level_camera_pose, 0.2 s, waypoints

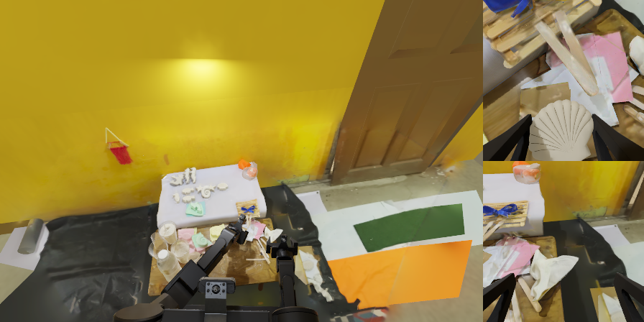R 182 1089 543, 2 36 93, 100 -1 -2, 99. L -10 1158 618, 33 78 53, 85 0 -52, 58. Camera 1204, -1 71 71, 100 1 0
R546772386502536593600499498099 L497790405533578553585500448058

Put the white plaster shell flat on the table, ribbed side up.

L497789404533578553585499448052
